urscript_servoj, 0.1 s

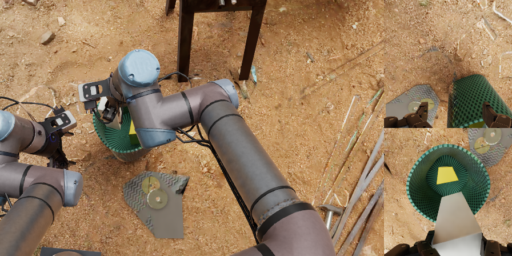R joints 115 -71 103 -134 -74 -49, 472 195 368, 7 33 -94, -97 23 1, 60. L joints 87 -94 144 -147 -106 74, 350 299 282, 9 -29 -95, 97 23 2, 79. Camera 152 16 1307, 28 -5 -96, 9 -99 8
servoj([2.0103, -1.2399, 1.7987, -2.3349, -1.2967, -0.8549]) # right
rq_move(82) # right
servoj([1.5175, -1.6407, 2.5195, -2.5602, -1.8551, 1.2873]) # left
rq_move(26) # left

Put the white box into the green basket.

servoj([2.0118, -1.2027, 1.8236, -2.3947, -1.2968, -0.8546]) # right
rq_move(196) # right
rq_move(27) # left
